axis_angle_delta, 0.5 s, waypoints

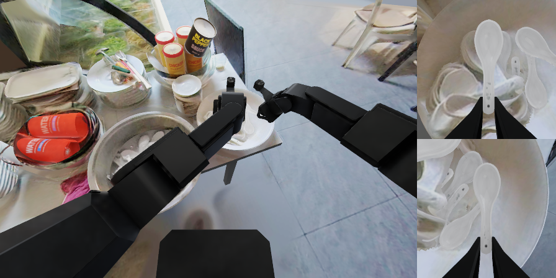R 652 -169 74, 32 29 -90, 69 -73 1, 14. L 629 -38 96, 42 -2 -91, -7 -100 -1, 14. Base. Camera 220 28 638, 50 0 -87, 0 -100 -1

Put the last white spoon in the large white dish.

right position: -0.1 -0.1 -1.2; rotation: 0.07 0.59 -0.80 0.9; gripper: 0.0
left position: -0.5 0.3 -4.8; rotation: -0.16 0.83 0.53 2.5; gripper: 0.0
